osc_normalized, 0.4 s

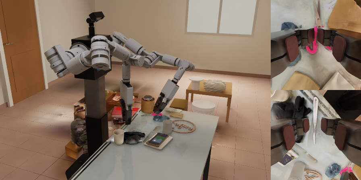R 342 -204 80, -1 0 -100, -61 79 1, 41. L 455 132 20, -43 -28 -86, -52 85 -1, 21. Camera 939 -1681 895, -32 88 -34, 94 34 0

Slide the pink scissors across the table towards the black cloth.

[0.000, 0.000, 0.000, 0.000, 0.000, 0.000, 0.20, -0.006, -0.025, -0.002, -0.006, -0.010, -0.037, 0.59]
